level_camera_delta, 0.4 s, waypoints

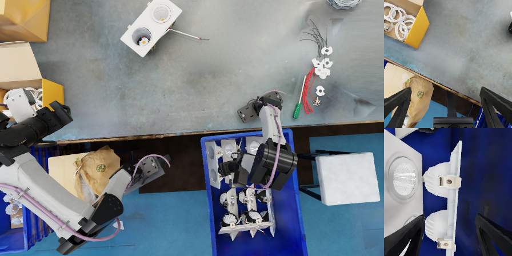R 141 1001 -156, -35 89 -28, -90 -40 -16, 65. L -447 545 72, -22 88 42, 87 -2 49, 90. Camera 1179, -4 100 7, 100 4 0

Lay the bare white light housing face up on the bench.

R495499508503501503501 L500500500
